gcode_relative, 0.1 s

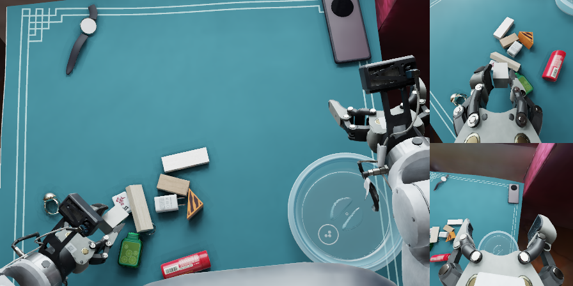R 461 -251 284, 82 10 -56, 14 -99 3, 121. L 321 187 70, 58 -60 -56, -72 -69 -1, 32. Camera 185 6 1092, 25 -2 -97, -7 -100 0

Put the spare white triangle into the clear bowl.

T2 G91 G1 X-0.1 Y-13.5 Z2.2 A0.6 B0.5 C-1.0 S0.5
